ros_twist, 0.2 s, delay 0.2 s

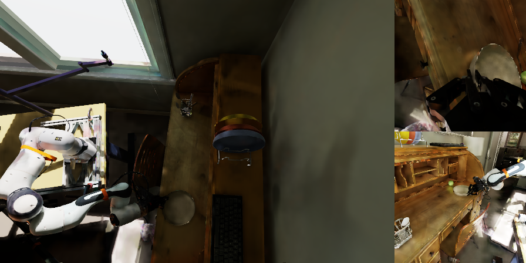R 521 -384 31, 65 18 -74, 70 -51 50, 9. Camera 739 -320 1270, 3 28 -96, 99 -13 0

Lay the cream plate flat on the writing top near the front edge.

twist: {linear: {x: -0.005, y: 0.001, z: -0.003}, angular: {x: 0.00, y: 0.00, z: 0.00}}
gripper: {position: 0.030}
